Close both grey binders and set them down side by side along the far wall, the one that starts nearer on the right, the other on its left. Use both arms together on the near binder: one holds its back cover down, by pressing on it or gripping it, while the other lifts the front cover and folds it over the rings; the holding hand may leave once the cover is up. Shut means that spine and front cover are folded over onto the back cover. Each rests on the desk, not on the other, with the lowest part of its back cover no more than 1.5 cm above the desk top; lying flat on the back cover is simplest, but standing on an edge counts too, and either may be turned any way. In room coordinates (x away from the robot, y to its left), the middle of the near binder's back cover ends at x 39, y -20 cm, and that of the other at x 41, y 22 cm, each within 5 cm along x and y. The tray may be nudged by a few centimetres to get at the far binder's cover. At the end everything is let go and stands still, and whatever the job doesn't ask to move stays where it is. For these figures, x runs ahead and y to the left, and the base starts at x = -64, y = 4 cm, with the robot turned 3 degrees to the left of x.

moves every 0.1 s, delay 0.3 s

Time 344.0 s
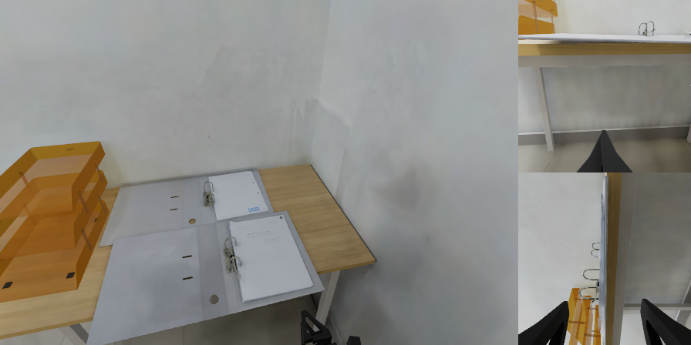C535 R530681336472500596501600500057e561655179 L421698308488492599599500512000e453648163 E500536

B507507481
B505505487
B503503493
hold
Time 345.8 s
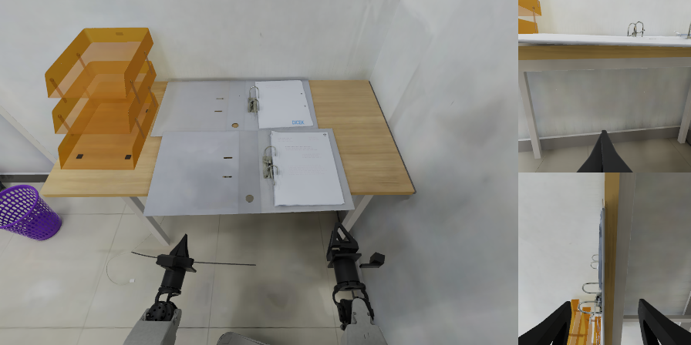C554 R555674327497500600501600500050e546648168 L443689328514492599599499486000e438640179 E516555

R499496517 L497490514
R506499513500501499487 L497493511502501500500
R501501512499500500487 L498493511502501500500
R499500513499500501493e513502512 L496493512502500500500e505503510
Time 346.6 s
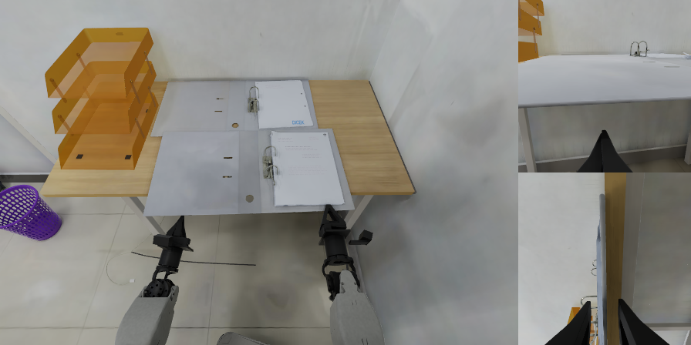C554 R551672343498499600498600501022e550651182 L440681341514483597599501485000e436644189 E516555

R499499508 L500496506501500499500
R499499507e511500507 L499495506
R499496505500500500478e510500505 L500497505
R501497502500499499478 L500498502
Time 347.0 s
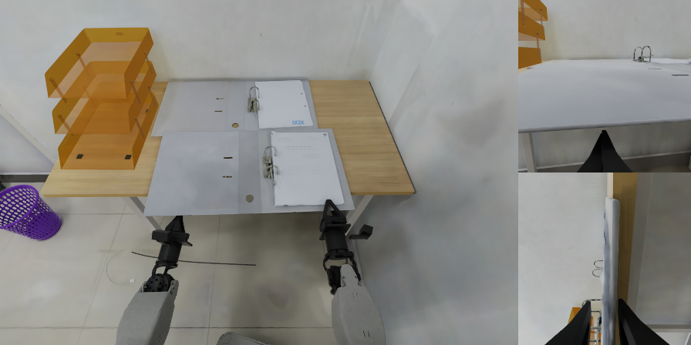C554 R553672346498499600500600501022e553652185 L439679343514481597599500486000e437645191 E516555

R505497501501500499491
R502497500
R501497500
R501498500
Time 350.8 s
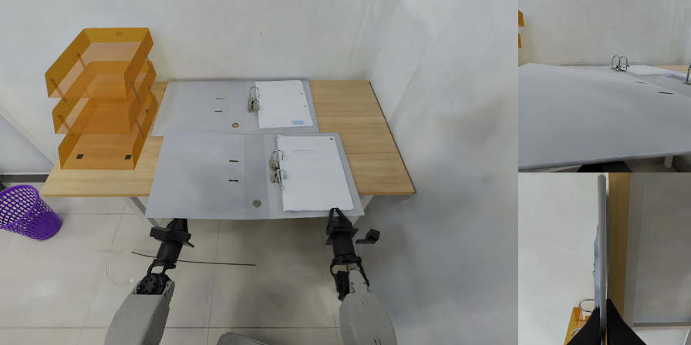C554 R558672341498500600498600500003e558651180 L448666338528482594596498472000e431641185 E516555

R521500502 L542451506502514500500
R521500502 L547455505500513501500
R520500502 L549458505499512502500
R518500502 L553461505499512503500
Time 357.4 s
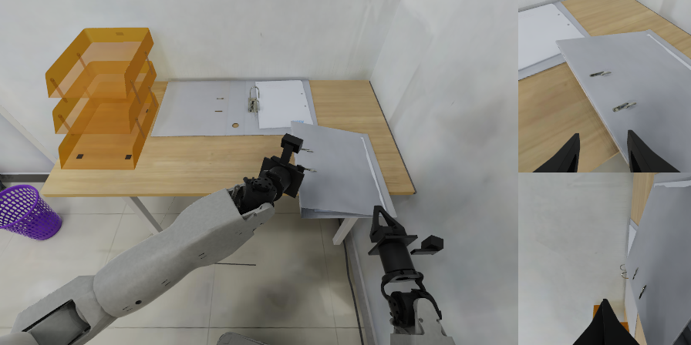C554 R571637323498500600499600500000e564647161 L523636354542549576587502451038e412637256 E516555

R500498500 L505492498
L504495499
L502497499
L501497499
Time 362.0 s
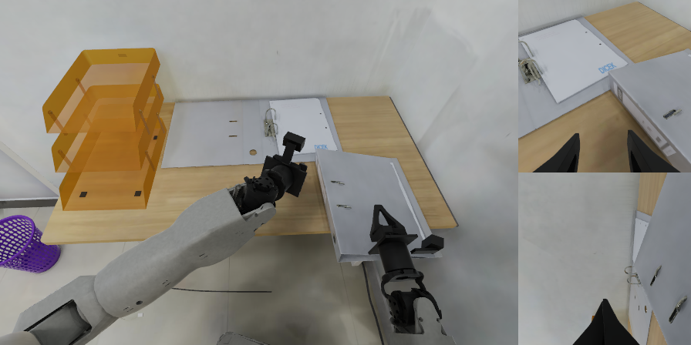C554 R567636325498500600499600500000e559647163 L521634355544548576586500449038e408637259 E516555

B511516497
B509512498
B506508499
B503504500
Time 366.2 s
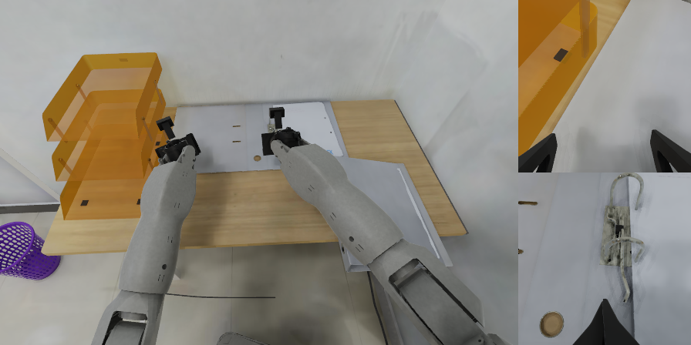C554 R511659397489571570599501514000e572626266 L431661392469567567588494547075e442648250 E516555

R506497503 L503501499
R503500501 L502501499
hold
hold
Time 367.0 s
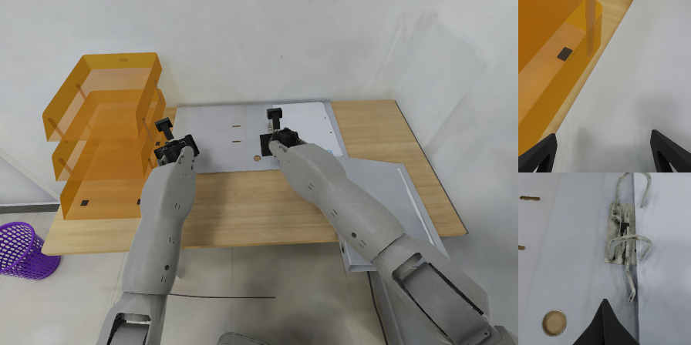C554 R510659397489571569599500515000e574624268 L430662391468567567588494547075e443648249 E516555

R505502500 L484513500
R505502501e510493504 L481513499
R504502501e511491505 L481509499
R507499503 L481506498e495498497
R509496505 L487501499e498499498
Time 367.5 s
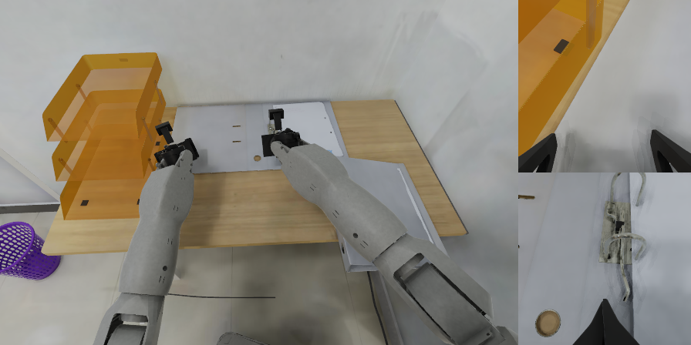C554 R511660397489572569599500515000e575624268 L428667392470568567588494546075e442648248 E516555

R506499503 L491499499
R504501501 L496501499
R504501501e509493504 L502503499
R505501501e510492504 L502506499
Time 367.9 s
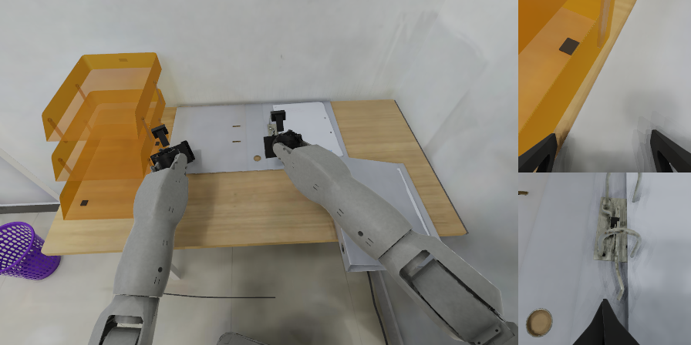C554 R513661397490572569599500515000e578622269 L425669392472568568589493545075e440648248 E516555

R507499503 L500508499
R508497504 L498507500
R506499502 L498507499
R504501501 L500507497499504499500
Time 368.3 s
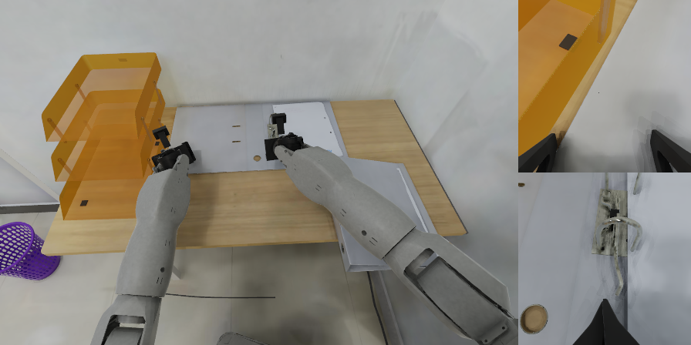C554 R514664397489572569599500516000e581621269 L425671392470568567588494546075e441648248 E516555

R505501502 L501506496499508499500
R505501502e507493503 L509506494499512499500
R505500502e508493504 L515506493498514500500
R506499502 L519506493498516499500
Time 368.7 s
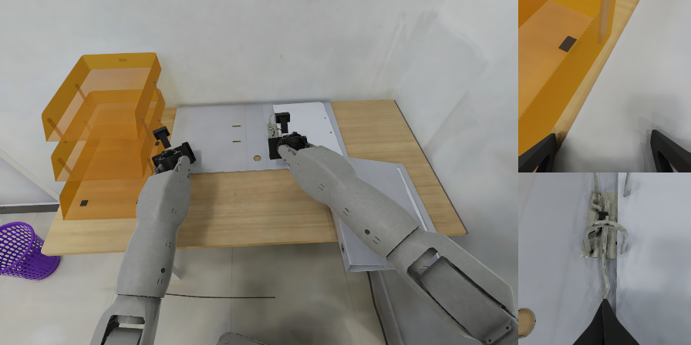C554 R516664397489572569599500515000e582620269 L426671392471566569589494545076e439648247 E516555

R506498503 L523506493498516499500
R505500502 L524506492498516499500e461488493
R505501502 L524505492498517499500e457485495
R503504501 L526505492498519497500
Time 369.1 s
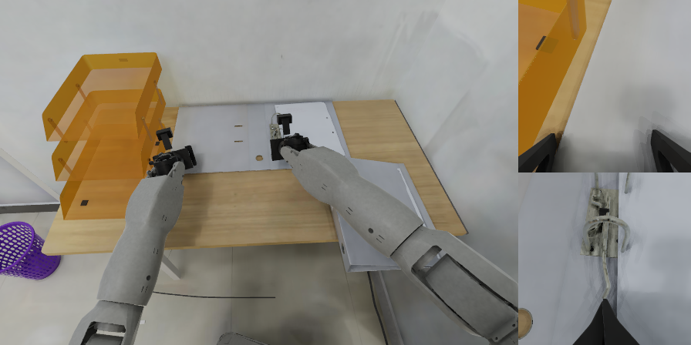C554 R518665398490572569599500515000e584619270 L429671391482566573596495528076e429647244 E516555

R501507501 L524505492499517498500
R499510500 L519505494499510498500
R499509500 L516504497498505498500e484491504
R498508499 L515504498498503497500e487491505
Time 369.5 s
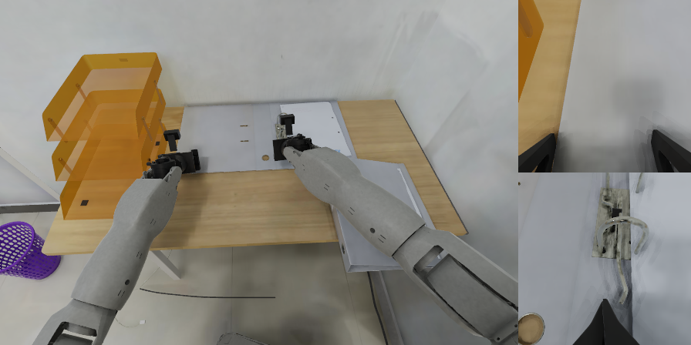C554 R520667398490572569599500515000e584619270 L435671390497566575600496508077e416642243 E516555

R497508498 L515504497498504497500
R497509496 L513504497499503497500
R498510495 L515504497499502497500
R496511493 L518504497499502497500e494495503
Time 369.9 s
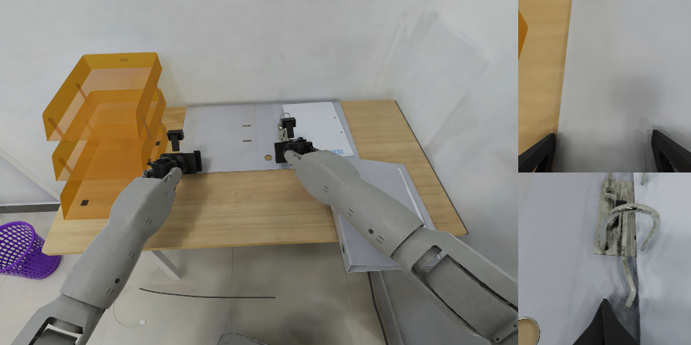C554 R521670399490571570599500514000e584619270 L438671390500566575600496503077e410639244 E516555

R494512492 L520505497498503497500e493494505
R493513491 L521505496498504497500
R491513490 L524504496498504496500
R489513490497499501500 L526505495498504495500
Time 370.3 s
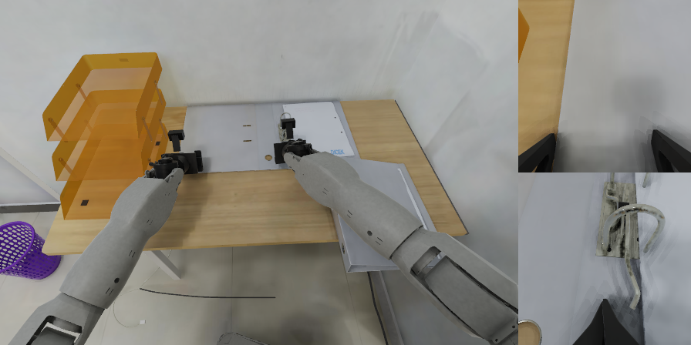C554 R521670399490569571599499514000e584620269 L438671390498566575600497505077e409639245 E516555

R487513490497498501500 L528505495498504495500e498497503
R487513490496498502500 L527506495498504495500e497496503
R488513489496498502500 L526506495498506494500
R488513489496497502500 L526506494498506494500
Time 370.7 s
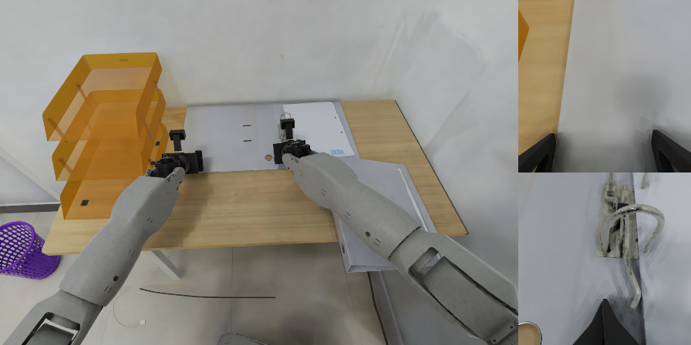C554 R521670399492569572599498512000e583620269 L438671390496566575600499506077e407638246 E516555

R488513489496497502500 L526506494498506494500
R489513489496497502500 L526506494498506494500
R489513489496497502500 L526506494498506494500
R488513489496497502500 L526506494498506494500
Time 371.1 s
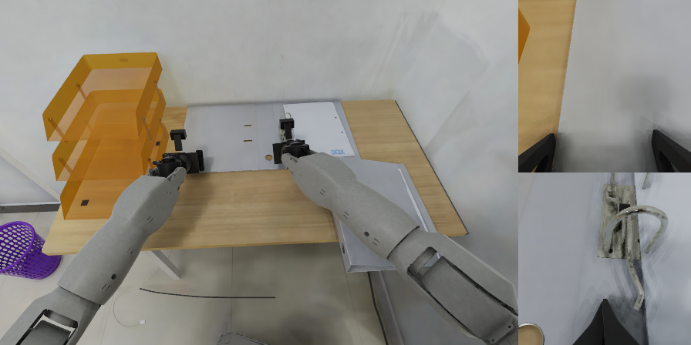C554 R521670400493569572599498512000e583620269 L438671390496566575600499506077e406637247 E516555

R488513489496497502500 L526506494498506494500
R488513489496497502500 L525501494498506494500
R488513489496497502500 L524496494498506494500
R488513489496497502500 L524492494498505494500
R489513489496498502500 L524487494499505494500
R489513489496498502500 L522484496500505494500e488491503
R489513489497498502500 L520483496500505494500e484489504
R489513490497497502500 L508485497500504491500
R490513490496497502500 L496486498501502487500
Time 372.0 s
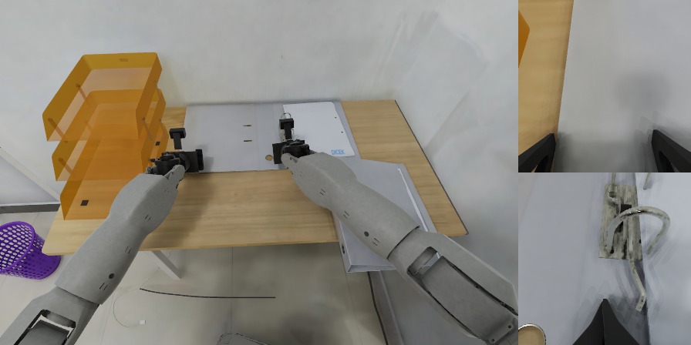C554 R521670400493569572599498512000e583620269 L439669389497568573600499506077e405636247 E516555

R490513489496498502500 L489493498500501486500
R491513489496498502500 L483497498500499489500e483489494
R491513489496498502500 L484504499499497490500e486490496
R491513489496498502500 L486508500498497491500
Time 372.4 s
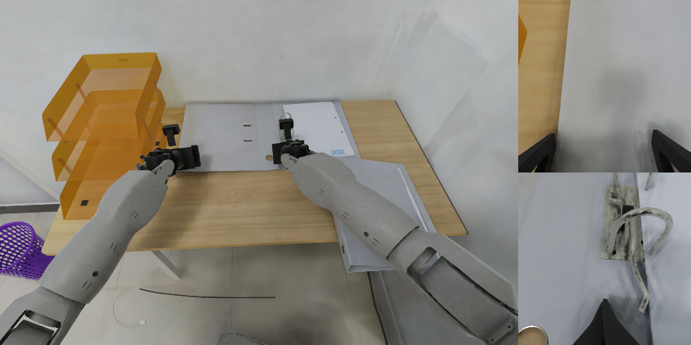C554 R520670400492569572599498513000e583620269 L438665389508568573599485503077e400633246 E516555

R492513489496498501500 L495508501499498495500
R492513489496498501500 L505509500
R492513489496498502500 L512506500
R492513489496498502500 L518500502
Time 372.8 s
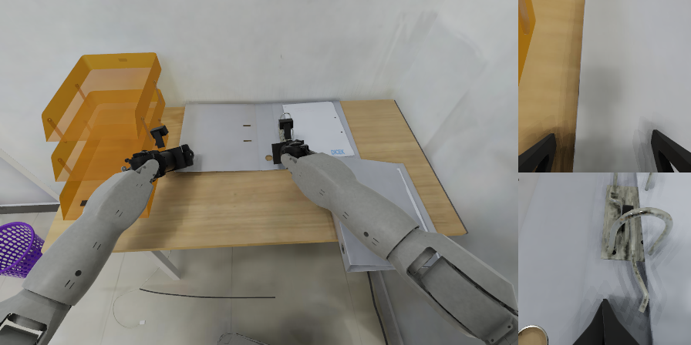C554 R520670400492568572599498513000e583620269 L434667389516567572596472506077e397632245 E516555

R492513489496498501500 L519491501e503499507
R491513489496498501500 L518484500e500497507
R492513489496498502500 L512471501
R492513489496498502500 L512461502
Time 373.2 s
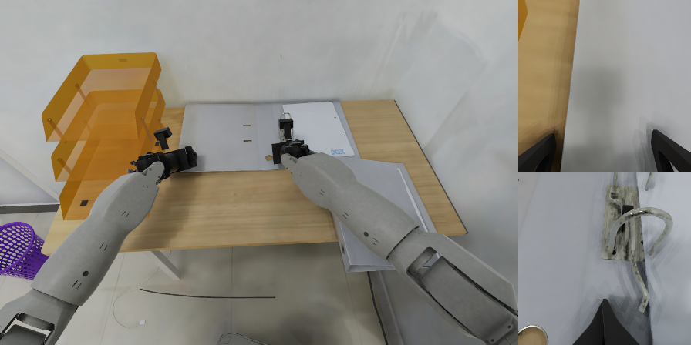C554 R520670400492568572599498513000e583620269 L438669389515567572596471507077e399633245 E516555

R492513489496498502500 L515453503502502498500
R492513489496498502500 L517452503502502498500e492490513
R492513489496498502500 L515466503502502498500e491490510
R491513490496498502500 L513481502502503498500
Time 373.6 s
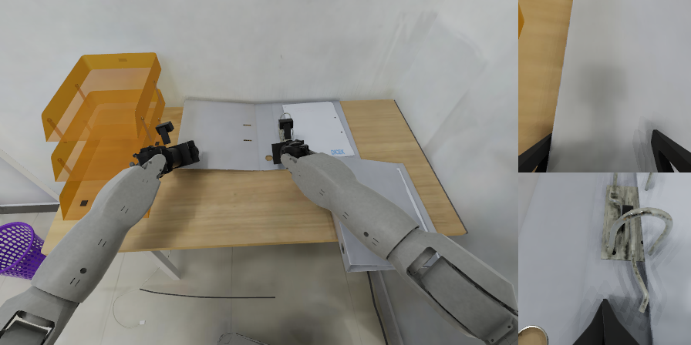C554 R520670400492569572599498513000e583620269 L439661388512569571596473509077e399632247 E516555

R492513489496498501500 L509493501501502498500
R492512490496498501500 L509496500501502498500
R492512490496498501500 L509496500501502498500
R492512490496498501500 L509496500501502498500
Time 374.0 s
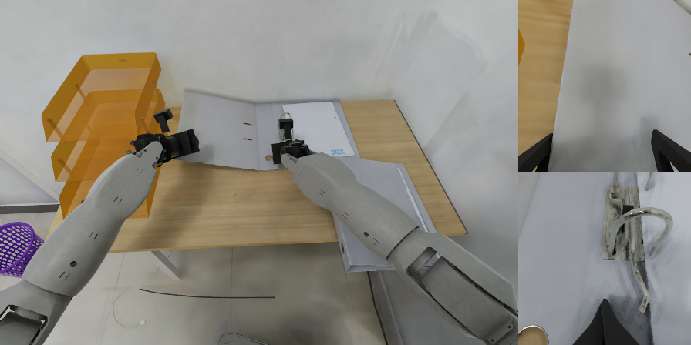C554 R520670400492568572599498513000e583620269 L441652389512569571596474509077e397630250 E516555

R492512490496498501500 L508495500501502497500
R492512490496498501500 L509496500501502497500
R492512490496498501500 L512487499502502497500
R492512490496498501500 L515478499503502497500
R492512490496498501500 L521466499505501497500
R492512490496498501500 L524461499506501496500e496494506
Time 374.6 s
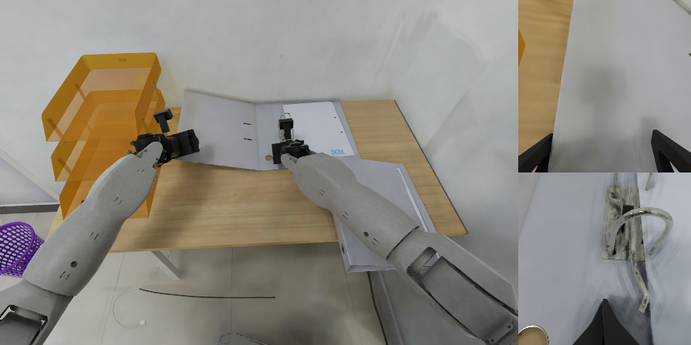C554 R520670400492568572599498513000e583620269 L441652389512569572596474509077e397630250 E516555

R492512490496498501500 L528460498507502496500e495494507
R492512490496498501500 L530462497507504498500
R493508490497500501500 L532463497508503498500
R492504489499501501500 L533466497508503498500
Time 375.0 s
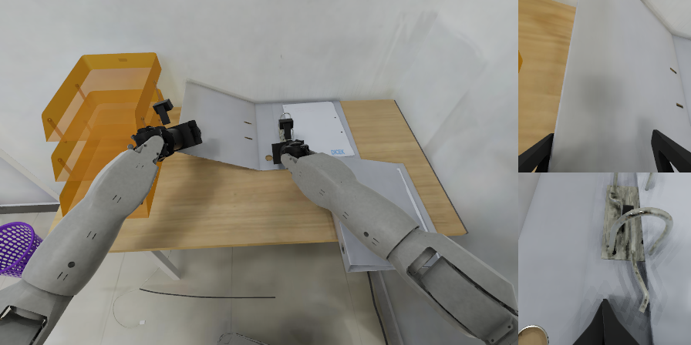C554 R520670400492568572599498513000e583620269 L446640390512563577595472509077e397630251 E516555

R493490487503506502500 L536468497508503499500
R494476488507511502500 L538468498508502499500
R500469489510515502500 L541469498509502499500
R506465491511516502500 L541472498508502499500
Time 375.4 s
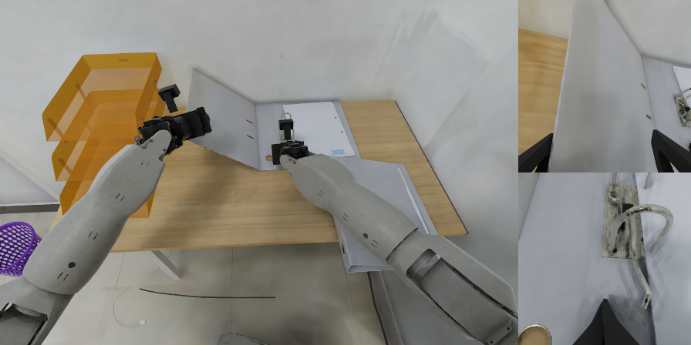C554 R520670398494568573600499510000e582622268 L455627390513554583596471504077e398630254 E516555

R510466490510516502500e485519478 L539476498508502499500e529513508
R511468488510517502500e479521476 L537476500508502499500e533514507
R510473484509518502500 L539480499507502499500
R504477481508516502500 L540481499507503500500
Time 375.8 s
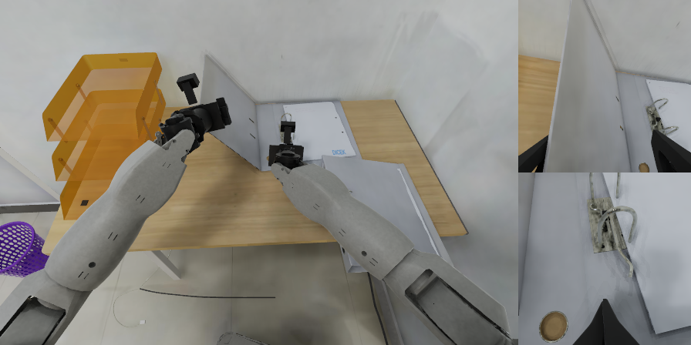C554 R521661393508560580599501489000e580628261 L470616389515544589596471498077e405633258 E516555

R511475478508514502514e440531452 L541481501506503501500
R522474469507516502508e434531442 L544482501504502501500e544512512
R529483452505512502516e454531432 L547485502504502501504e552515509
R539490439503508502510e472530423 L551489501504502501500e554513507
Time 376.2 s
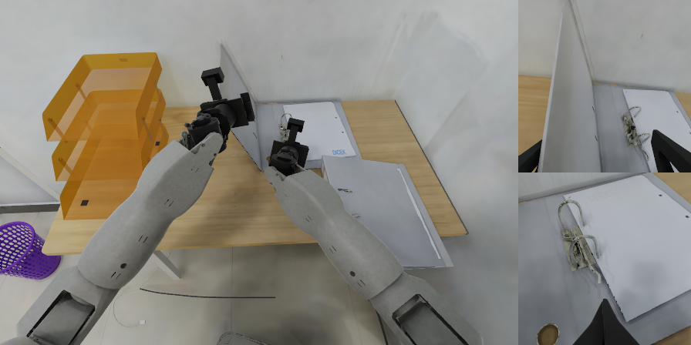C554 R527652388525551583595504469001e571636251 L485610389517536592596473492077e416637262 E516555

R548492431502506501520e486528418 L555494500503503500500
R558493426501505500514e496525415 L549497501503503500500
R561493423501504499520e502521413 L544503502503502501500e538505502
R560493421500503499514e504517411 L542507503503501502500e541506497
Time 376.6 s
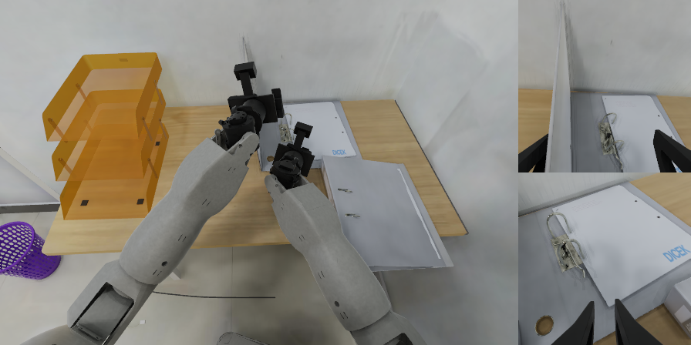C554 R531647378530548583592508462020e559644236 L504606389520531593596476488080e432641265 E516555

R559493419500502499520e504512410 L546511501502502501506
R559493419500502499514e505507411 L549516499500504500506
R558492419501502499521e505503411 L539514503499502501505e536501498
R558493420500502499514e507498412 L534512506497501502500e541501497
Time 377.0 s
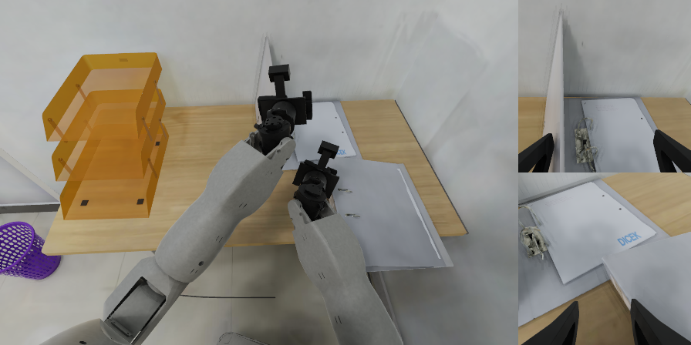C554 R544646360532547582591509460044e558650216 L522607389522526594596479484082e446643267 E516555

R557492420500502498520e509494413 L539514503495502500500
R556492421500501498514e513489414 L543518500494504500500
R550494425500500498516e518485417 L542524501493504502500
R544495428500498498510e524481419 L541529502492504502500e535496499
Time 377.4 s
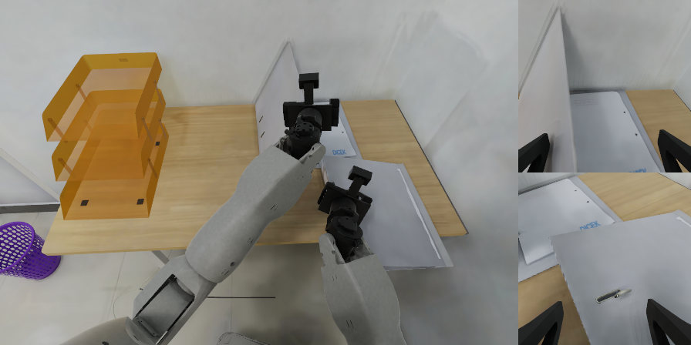C554 R558645340532547582591509459069e560651193 L538612390524528593596481481087e459644267 E516555

R532499438501495498505e530478427 L544537502491505503500e537495498
R521502447501493498500e535476435 L545542501490504503500
R513505455501492498500e537475444 L542547505487504505500
R509506464500492498500e534475454 L536548510485504506500
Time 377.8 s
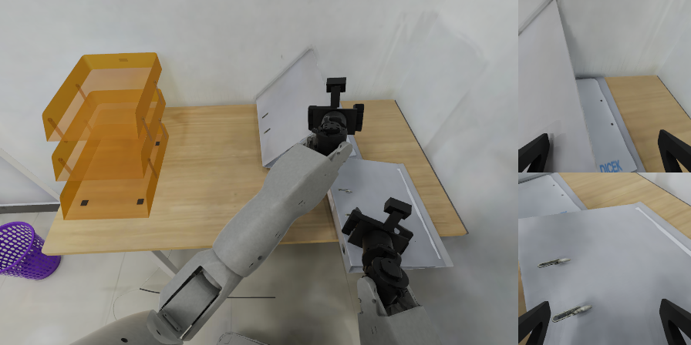C554 R571645320531547583592509461087e565648171 L555619391530535589595480476087e471642269 E516555

R507505471500493498500 L527546521486503506500
R507502476501494499500 L521544530487502506500
R506502477502494499500 L513546535488501507500e515471539
R507503476501494498500 L509543536489501506500e514466542
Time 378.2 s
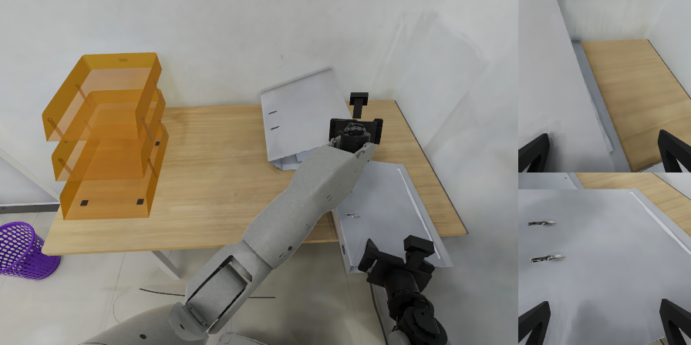C554 R575649303522547585596508472087e577639150 L573638392534551579594481472087e484637273 E516555

R505502483500496498500 L502535529492501505500
R504498491 L495527521495499504500
R503494499 L496521509498499503500
R503493501 L497521503498499502500
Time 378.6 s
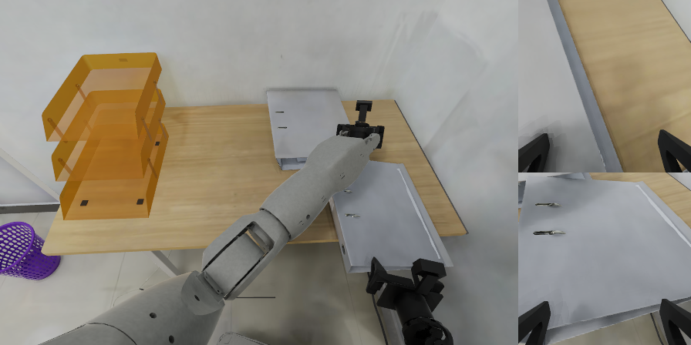C554 R577651294514547587598507480087e586631140 L582656402534566567594483470087e491628284 E516555

R503494502 L496518501e495495507
R503494502 L496514501e493495508
R503493502 L493510503
R503493503 L489505507
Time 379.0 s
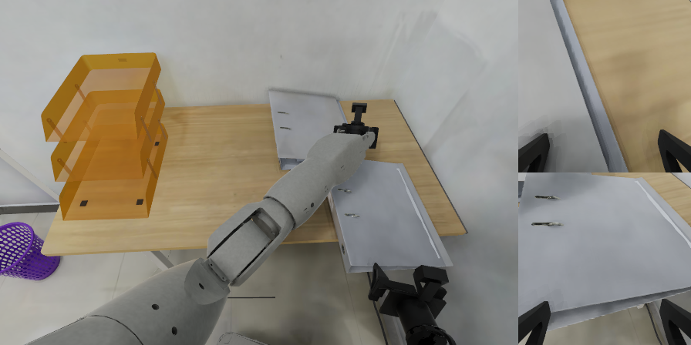C554 R577652292513547587598507481087e587629137 L582664406532569565594483471087e493624289 E516555

R503495502 L489504506
R502497501 L490504505
R501497501 L490504504
R500498501 L490504504e493497506
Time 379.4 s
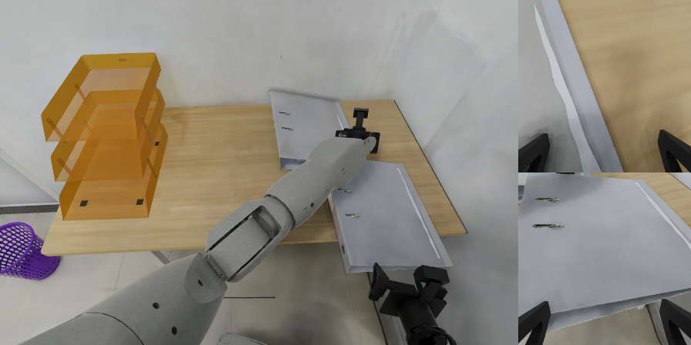C554 R577651292513546588598507481087e587629137 L584667405533570564594483470087e492623290 E516555

L492503504e494497506
L491502504
L495501502
L500502498
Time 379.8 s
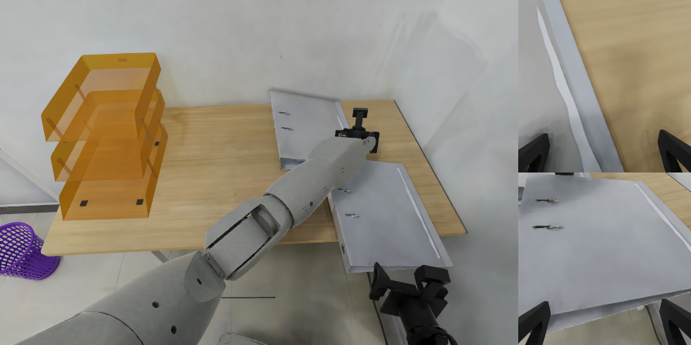C554 R577651292513546588598507481087e588629137 L583667405533569564594483471087e492623291 E516555

L501502497
hold
hold
hold
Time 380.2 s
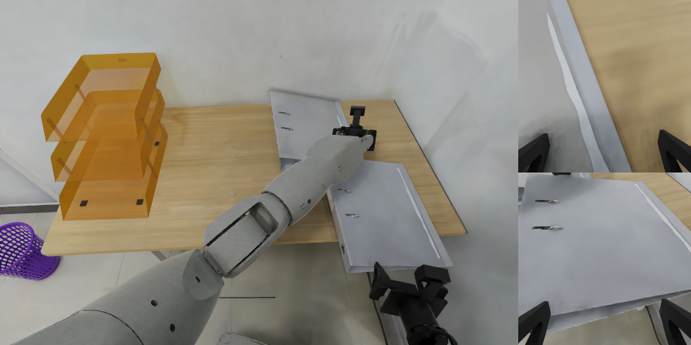C554 R577651293513546588598507481087e588629137 L582666407532569565594483471087e491622291 E516555

L496486497503498500500
L492473495507495499500
L488455493512492497500
L488441491515491495500
L477449483514492495495
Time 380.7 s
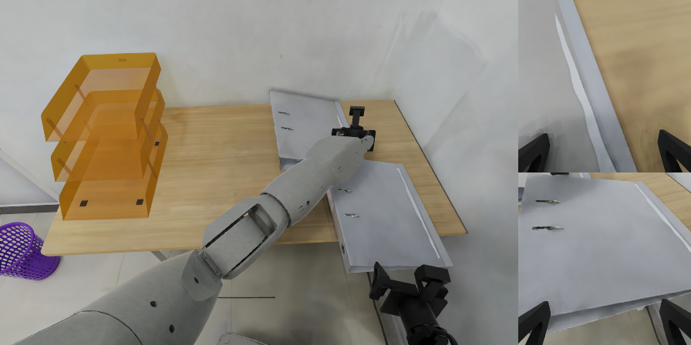C554 R577651293513546588598507481087e588629137 L579665406528568567596486474087e489624290 E516555

L464466476511494496495
R500500498 L452486472507495498492
R501500497 L446498471505495500495e467529456
R501502493 L447497471505496499492e473526451
